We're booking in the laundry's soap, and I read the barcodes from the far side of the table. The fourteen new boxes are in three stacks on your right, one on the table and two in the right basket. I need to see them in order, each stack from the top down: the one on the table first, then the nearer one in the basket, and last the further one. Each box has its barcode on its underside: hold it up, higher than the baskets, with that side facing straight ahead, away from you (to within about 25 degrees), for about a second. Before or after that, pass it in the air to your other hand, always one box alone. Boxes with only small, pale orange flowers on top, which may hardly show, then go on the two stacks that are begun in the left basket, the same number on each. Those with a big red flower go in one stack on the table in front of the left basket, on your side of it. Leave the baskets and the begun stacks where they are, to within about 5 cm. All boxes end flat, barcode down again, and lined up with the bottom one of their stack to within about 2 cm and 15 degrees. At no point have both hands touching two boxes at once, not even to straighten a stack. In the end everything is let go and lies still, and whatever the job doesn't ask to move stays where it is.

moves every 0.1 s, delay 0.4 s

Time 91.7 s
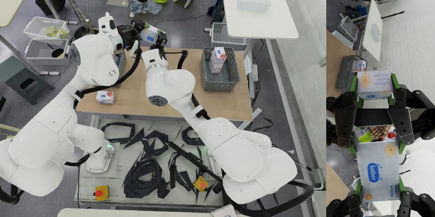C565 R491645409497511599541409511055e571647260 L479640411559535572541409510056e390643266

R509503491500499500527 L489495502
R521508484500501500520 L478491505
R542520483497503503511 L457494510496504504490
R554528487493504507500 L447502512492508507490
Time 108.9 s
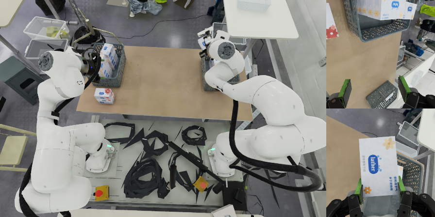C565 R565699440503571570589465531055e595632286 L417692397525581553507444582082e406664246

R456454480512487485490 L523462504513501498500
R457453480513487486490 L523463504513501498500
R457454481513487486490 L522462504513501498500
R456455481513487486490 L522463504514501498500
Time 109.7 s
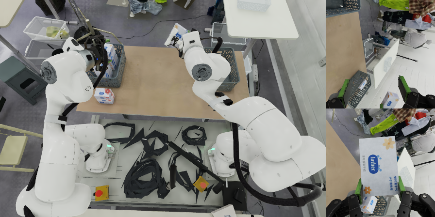C565 R524659423492539592545419538055e591638268 L436657401531551580504415553082e404670241

R456457483512487487490 L523463505513501498500
R460461485511488488490 L524464505513501498500
R471471490508492491490 L528471508511501499500
R480480493505495494490 L530476509508501499500
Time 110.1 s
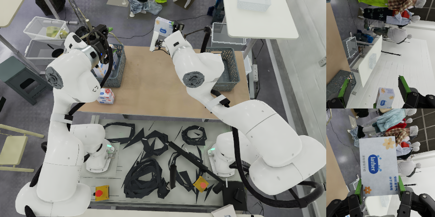C565 R504639415480524595519406528055e591638268 L444641403533534588502406535082e405668242

R492492498502498497490 L531484510505500499500
R498497499 L531489510504500499500
R502500501 L532497511
L531499511
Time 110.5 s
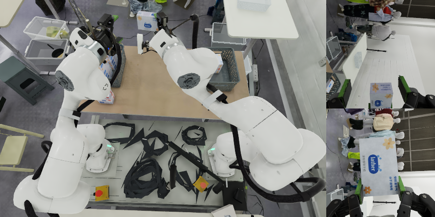C565 R489625409469515594501401516055e591636271 L455628405534518592500402519082e406664246

L526500510
L524500508
L514500504
L505500502
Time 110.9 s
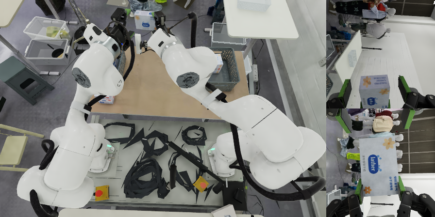C565 R488624409468515593499401515055e591636272 L466624409535513593499401515082e410659251

hold
hold
hold
hold
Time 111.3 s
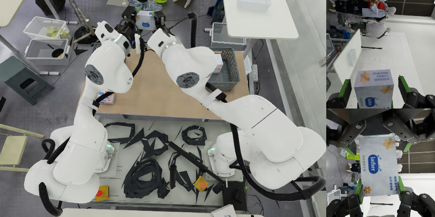C565 R488624409468515593499401515055e591636272 L475624412535513593499401515082e416657255

L500500499500500501460
L500500498500500500460
L499500498500500500460
L499500498500500500460
L499500499500500500460
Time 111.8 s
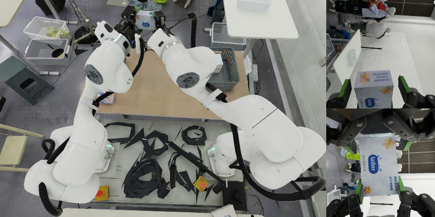C565 R488624409468514594499401515055e591636272 L475624412535513593499401515080e416657255

L499499500500499500460
L499499500500499500460
R499500499500500500527 L499499500500499500460
R500500500500500500527
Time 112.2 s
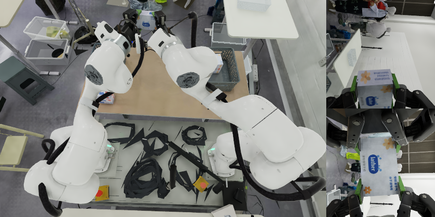C565 R488624409468514594499401515055e591636272 L475624411535513593499401515055e415657254

R511499493500500500527 L487500503
R522498486500500500520 L475501505
R543506482497503502512 L459511512497505504490
R555515483495505505500 L453520517495510508490
